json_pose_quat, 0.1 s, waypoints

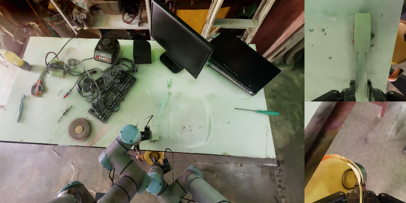R 244 50 -87, 19 -6 -98, -88 -46 -15, 5. L 377 183 30, 0 4 -100, -98 -17 0, 22. Camera 321 58 948, 31 5 -95, 6 -100 -3
{"right": {"position": [0.244, 0.050, -0.087], "rotation": [0.026, -0.849, 0.518, -0.097], "gripper": 0.005}, "left": {"position": [0.377, 0.183, 0.030], "rotation": [0.013, -0.766, 0.642, 0.014], "gripper": 0.022}}

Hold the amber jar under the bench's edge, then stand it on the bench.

{"right": {"position": [0.245, 0.049, -0.087], "rotation": [0.025, -0.851, 0.516, -0.098], "gripper": 0.000}, "left": {"position": [0.357, 0.182, 0.030], "rotation": [0.013, -0.764, 0.645, 0.013], "gripper": 0.000}}
